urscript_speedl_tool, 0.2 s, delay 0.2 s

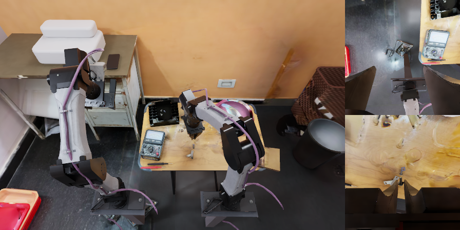R 71 837 452, -7 99 15, 96 3 28, 11. L -284 593 457, 2 88 48, 100 1 -5, 87. Camera 905, -2 82 57, 100 3 0

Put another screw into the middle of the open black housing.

speedl(in_tool([0.250, -0.125, 0.039, 0.17, 0.33, 0.33]), a=5) # right
rq_move(255) # right
speedl(in_tool([0.000, 0.000, 0.000, 0.00, 0.00, 0.00]), a=5) # left
rq_move(0) # left
